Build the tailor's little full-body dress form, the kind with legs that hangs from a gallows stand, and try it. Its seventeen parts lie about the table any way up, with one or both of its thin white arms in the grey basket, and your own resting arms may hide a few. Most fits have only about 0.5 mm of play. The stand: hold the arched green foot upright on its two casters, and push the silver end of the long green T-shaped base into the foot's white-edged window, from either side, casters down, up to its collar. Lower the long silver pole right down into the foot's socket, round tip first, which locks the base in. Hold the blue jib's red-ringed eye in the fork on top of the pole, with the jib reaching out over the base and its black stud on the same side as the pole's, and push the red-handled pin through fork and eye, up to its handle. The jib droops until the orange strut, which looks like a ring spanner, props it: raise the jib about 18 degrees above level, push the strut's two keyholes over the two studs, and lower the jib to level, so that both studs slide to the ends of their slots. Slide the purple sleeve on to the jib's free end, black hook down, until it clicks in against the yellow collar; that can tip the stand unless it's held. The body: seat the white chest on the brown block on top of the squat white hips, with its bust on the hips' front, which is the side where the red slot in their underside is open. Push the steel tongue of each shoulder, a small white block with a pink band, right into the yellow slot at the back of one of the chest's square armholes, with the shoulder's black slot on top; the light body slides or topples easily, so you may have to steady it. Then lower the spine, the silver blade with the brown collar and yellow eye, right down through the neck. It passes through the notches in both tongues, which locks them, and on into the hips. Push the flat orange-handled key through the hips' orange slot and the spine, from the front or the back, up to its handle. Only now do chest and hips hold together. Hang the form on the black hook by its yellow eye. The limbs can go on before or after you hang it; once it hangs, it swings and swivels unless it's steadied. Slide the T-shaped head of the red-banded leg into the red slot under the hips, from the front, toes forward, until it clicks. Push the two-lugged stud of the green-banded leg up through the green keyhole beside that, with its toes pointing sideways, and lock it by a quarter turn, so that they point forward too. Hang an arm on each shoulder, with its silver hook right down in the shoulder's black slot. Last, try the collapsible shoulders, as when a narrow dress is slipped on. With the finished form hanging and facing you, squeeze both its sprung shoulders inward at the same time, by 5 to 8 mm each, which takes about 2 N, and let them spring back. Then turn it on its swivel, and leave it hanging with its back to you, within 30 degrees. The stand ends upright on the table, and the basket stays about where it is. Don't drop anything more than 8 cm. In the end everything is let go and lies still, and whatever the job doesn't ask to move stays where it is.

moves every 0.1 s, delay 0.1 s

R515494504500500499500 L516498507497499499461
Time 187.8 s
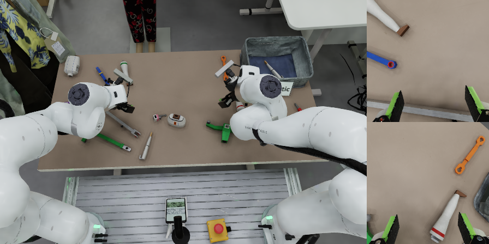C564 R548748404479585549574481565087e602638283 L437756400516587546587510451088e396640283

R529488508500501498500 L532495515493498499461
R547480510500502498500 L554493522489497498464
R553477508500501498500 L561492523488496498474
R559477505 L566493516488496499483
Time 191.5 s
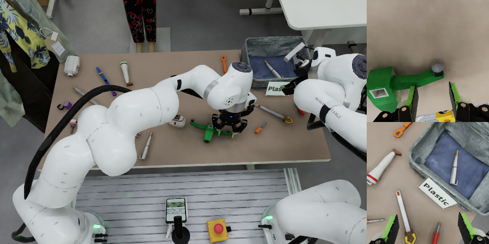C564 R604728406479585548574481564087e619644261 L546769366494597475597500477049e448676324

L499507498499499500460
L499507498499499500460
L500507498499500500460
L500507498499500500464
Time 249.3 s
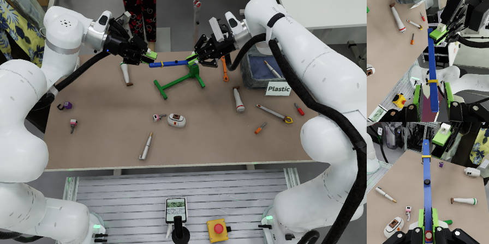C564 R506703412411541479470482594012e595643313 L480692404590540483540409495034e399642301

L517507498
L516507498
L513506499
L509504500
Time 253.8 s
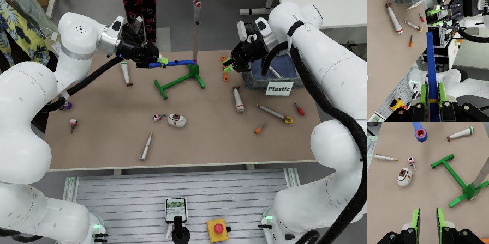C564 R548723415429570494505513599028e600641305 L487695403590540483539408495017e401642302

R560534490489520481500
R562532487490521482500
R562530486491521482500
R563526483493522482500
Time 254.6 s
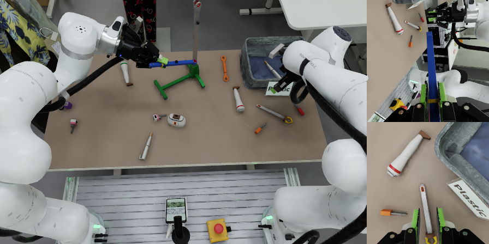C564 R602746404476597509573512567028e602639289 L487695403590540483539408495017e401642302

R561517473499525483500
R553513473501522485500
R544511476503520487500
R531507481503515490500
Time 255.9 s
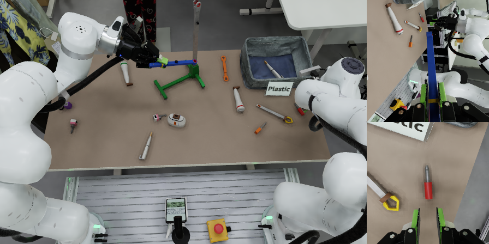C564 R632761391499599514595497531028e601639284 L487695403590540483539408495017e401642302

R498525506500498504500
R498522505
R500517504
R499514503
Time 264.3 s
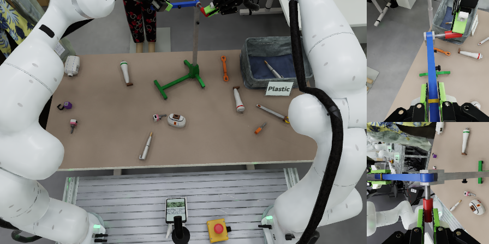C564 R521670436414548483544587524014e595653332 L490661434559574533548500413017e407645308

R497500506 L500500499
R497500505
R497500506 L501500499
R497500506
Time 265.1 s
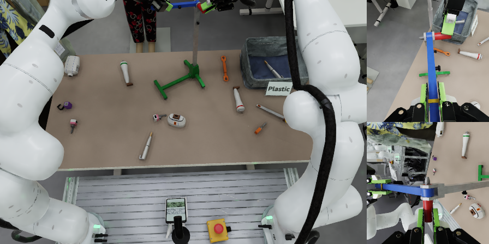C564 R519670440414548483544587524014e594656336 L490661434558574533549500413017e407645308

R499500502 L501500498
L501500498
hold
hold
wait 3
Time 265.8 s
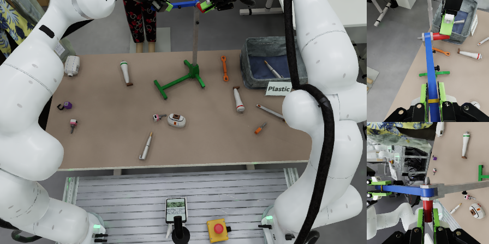C564 R518670440414548483544587524014e594657337 L490661433558574533549500413017e407645308

R500500501 L499501502
R501500499 L499500503
R501500499500500500514 L499500503
R501500499500500500513 L499500503
R501500499500500500513 L498500503
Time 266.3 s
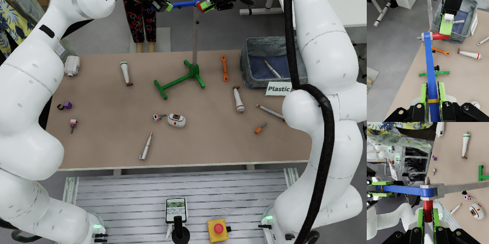C564 R518670441414548483544587524022e594657337 L491661433559574532548500412017e407645308

R501500498500499500505 L498500503
R501499498 L498500503
R501499498
hold
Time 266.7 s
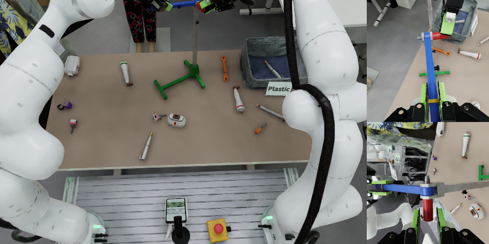C564 R519669440414548483543587524027e594657337 L490661434558574533548500412017e407645308

hold
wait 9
R515492503
R529484505
R533503512497505495500
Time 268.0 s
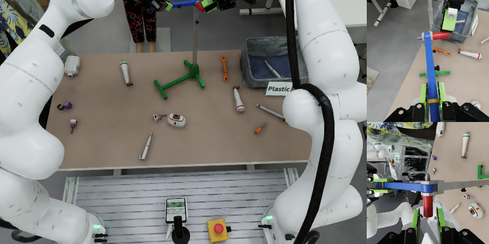C564 R525666442414548483543587525027e595658339 L490661434558574533549500413017e407645308

R523528517494509490500
R510553520494511485500
R510560519494512483500
R515564515496512482500
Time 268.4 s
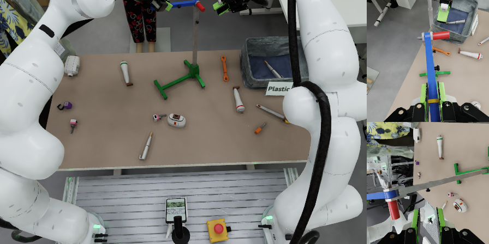C564 R533685450423563491563577509027e595659340 L490661434559574533549500413017e407645308

R516564512496512482500
R519564509498512480500
R521564507499510479500
R523563503501509477500
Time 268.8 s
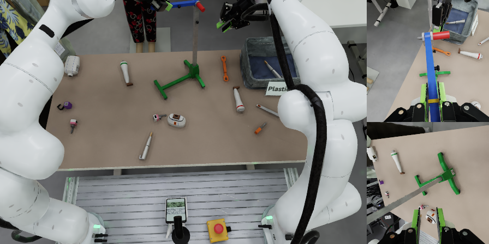C564 R539709454441581498581559496027e591658338 L490661434559574533549500413017e407645308

R525561502503508476500
R524559499507505475500
R523559497509502474500
R516551495511499476500
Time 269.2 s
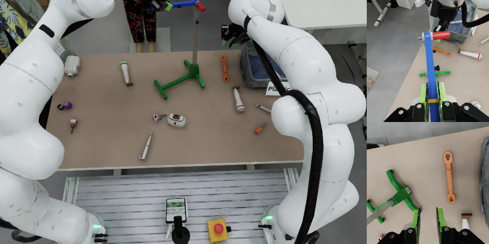C564 R550739456478597511597523492027e584656333 L490661434559574533549500413017e407645308

R508543493512495478500
R501528492510494485500
R498519492508495490500
R501506497505498496500
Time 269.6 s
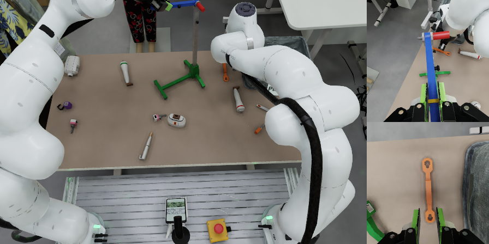C564 R551754453499597525600500502027e580654329 L490661434559574533549500413017e407645308

R502500498
R502498499
hold
hold
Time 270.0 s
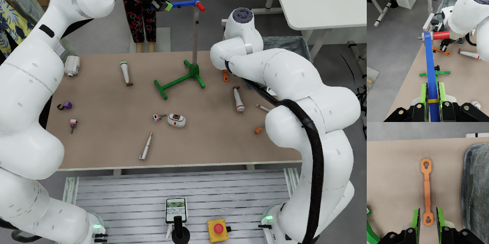C564 R551754453500596526600499502027e580653328 L490661434559574533549500413017e407645308

hold
hold
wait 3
R500510502
R500521504
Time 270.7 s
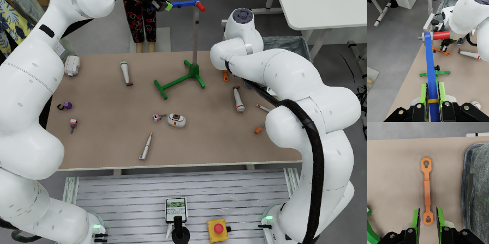C564 R551755452500596526600499502027e579654328 L490661434559574533549500413017e407645308

R499530507500500501500
R498529508
R499524508
R499522508
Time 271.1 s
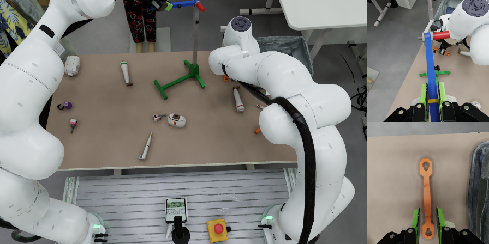C564 R551767455500596526600500502027e577658333 L490661434559574533549500413017e407645308

R499518507
R498514506
R498505503
R499501502
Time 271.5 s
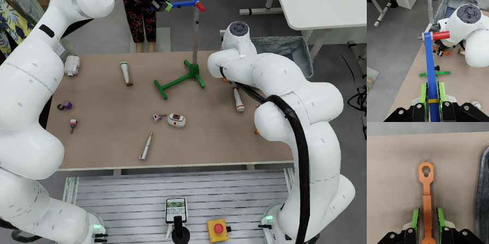C564 R551772457500596526600500502027e576661336 L490661434559574533549500413017e407645308

R500500501500500501472
R499500500500500501472
R499501500500500501476
R499500500500500501486
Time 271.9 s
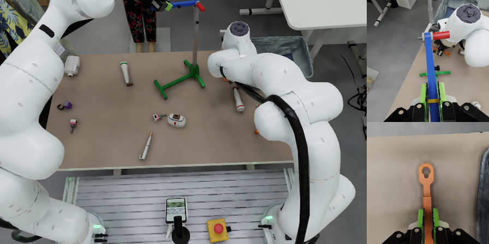C564 R551772457499596527600500502011e576661336 L490661434559574533549500413017e407645308

R500500500499500500489
R500500500499500500489
R499500500500500500489
hold
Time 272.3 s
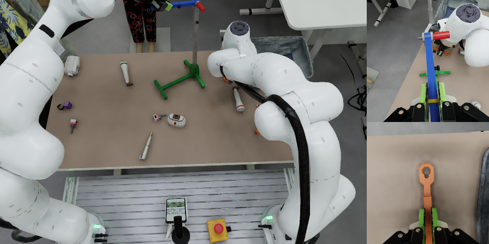C564 R551772457499597526600500502011e576661336 L490661434559574533549500413017e407645308

hold
hold
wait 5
R500486500
R500472500
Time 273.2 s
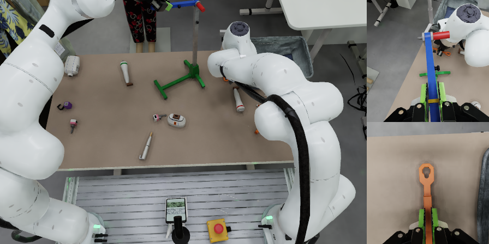C564 R551771457499596527600501502011e577659334 L490661434559574533549500413017e407645308

R499452490502489496490
R499444481504478492490
R498443471505473490490
R501445469506471488490
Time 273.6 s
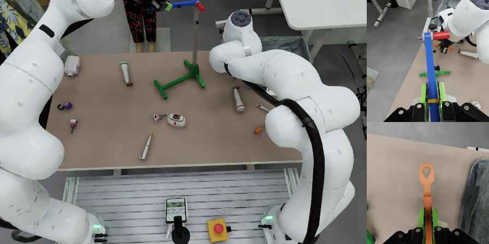C564 R550748451500595532595490529011e583651323 L490661434559574533549500413017e407645308

R502446468507470487490
R501447466508469486490
R503449465509469484490
R504451464510470483490
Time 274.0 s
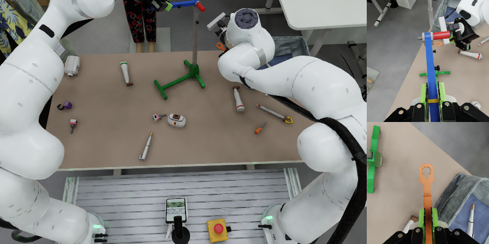C564 R551724439502589545567465566011e596641304 L490661434559574533549500413017e407645308

R505453462510471481490
R507454461511472480490
R508457462512473478490
R508460462512473477490
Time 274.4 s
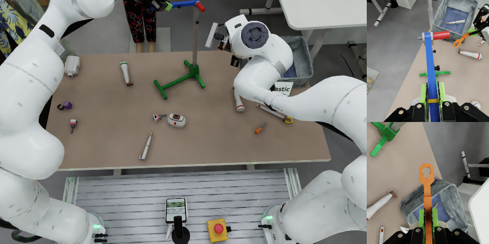C564 R554703424504578562519438577011e612640285 L490661434558574533549500413017e407645308

R507463467512475476490
R506464471513477475490
R501467485514479474490
R496467495514480473490
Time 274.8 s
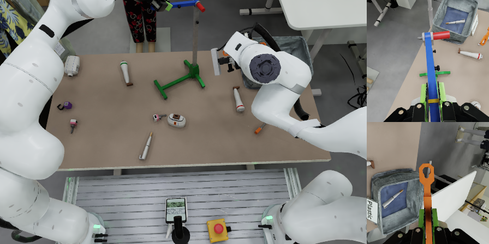C564 R556686413506561579467427559011e622642271 L490661434558574533549500413017e407645308

R486469511513480472490
R479470519513480472490
R473474524513481471490
R470478525512481471490
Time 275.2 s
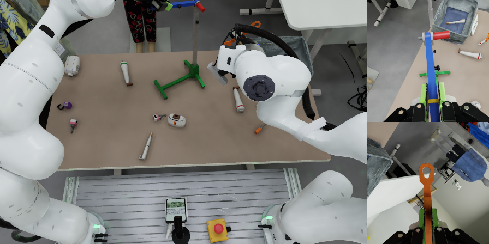C564 R547673419502541591424442528011e620642271 L490661434558574533549500413017e407645308

R467483521511481470490
R467486520511481470490
R466493517510482470490
R466497516509482469490
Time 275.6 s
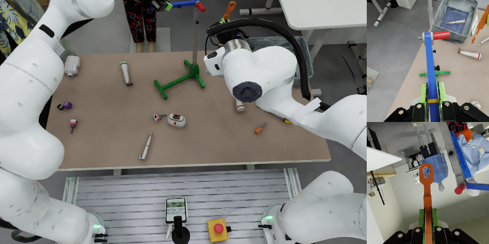C564 R532667427491526596402481495011e613640279 L490661434558574533549500413017e407645308

R467503514508482469490
R469507512508482470490
R473511510507483471490
R476512510507485473490
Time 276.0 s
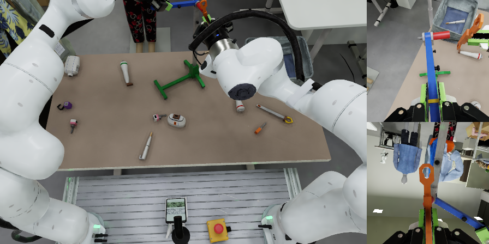C564 R518669431476520595409530470011e606639287 L490661434558574533549500413017e407645308

R480515509506487475490
R482516509505488477490
R487510512502492487490
R490503516500497496490
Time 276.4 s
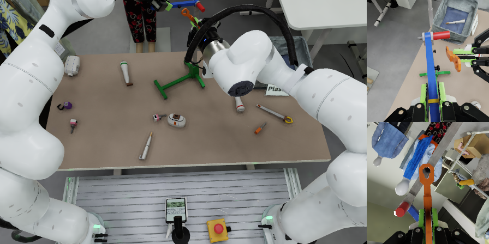C564 R510675435467521592428558461011e600639294 L490661434558574533549500413017e407645308

R495501510
R497501502
R501500497
R501500498
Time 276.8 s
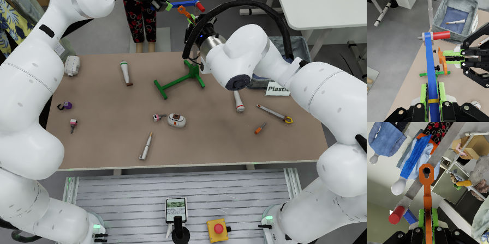C564 R508675438467521592429558461011e598639298 L490661434558574533549500413017e407645308

R501502498
hold
hold
hold
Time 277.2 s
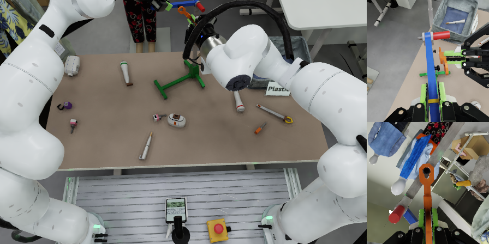C564 R509675438466522592429558460011e598639297 L490661434558574533549500413017e407645308

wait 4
R499500502
R499500503
R498500505 L500499500
R497500505500500501490
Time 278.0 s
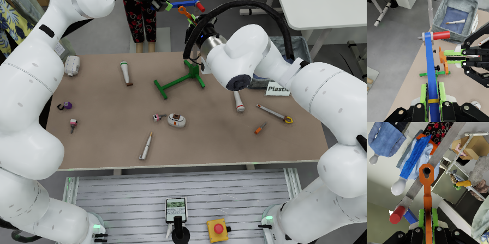C564 R509675438467522592429558460011e598639298 L490661434558574533549500413017e407645308

R497500505
R497500505
R497500505
R496500505
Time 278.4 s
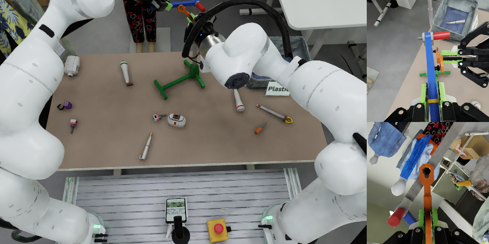C564 R508675440467522592429558460011e597640299 L490661434558574533549500413017e407645308

R496500505 L501500500
R497500505 L501500499
R497500506
R497500506 L501500498
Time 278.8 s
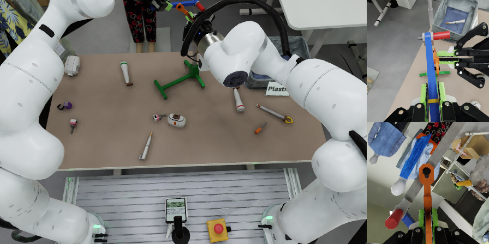C564 R507675441467521592429558461011e596640300 L490661434558574533549500413017e407645308

R497500504 L501500498
R498500503 L502500498
R499500502 L502500497
R499500502 L502500497
R499500502 L502500497
R500500500 L500500500
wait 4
R499501502501500499490 L500502499501500498490
R498502503501500498490 L500505498502500496490
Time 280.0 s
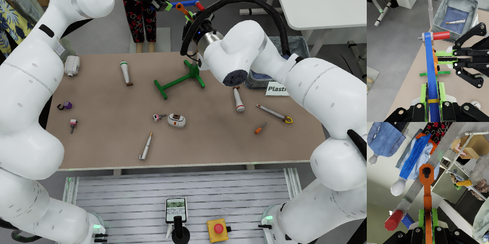C564 R507675442466522592429558460011e595640301 L490661434559574533549500413017e407645308

R498502503 L500505498502500496490
R497501502501500498490 L499506497502501496490
R498501502502501497490 L499506497503501495490
R498501502 L500506497502500496490
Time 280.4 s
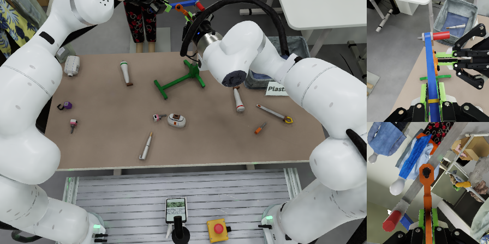C564 R506676442467521592431561461011e595640301 L489663434564568536548501412017e405644304

R499501500501500498490 L500506496502500496490
R500501500501500498490 L501506497502501495490
R500502500501500497490 L500508498503501494490
R499502500502500497490 L499508497503500495490
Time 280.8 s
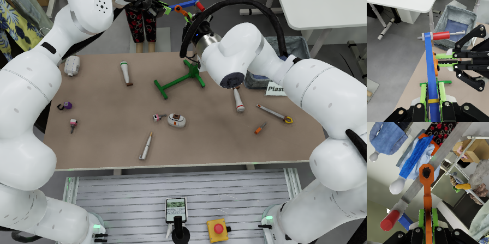C564 R506677442468521592433564463011e595640301 L489665434568563538548500412017e404642301

R499502500502500497490 L499507497503500494490
R499502500502500497490 L499508498503500494490
R499502500502500497490 L500508498504500494490
R500502500 L500507498504500495490
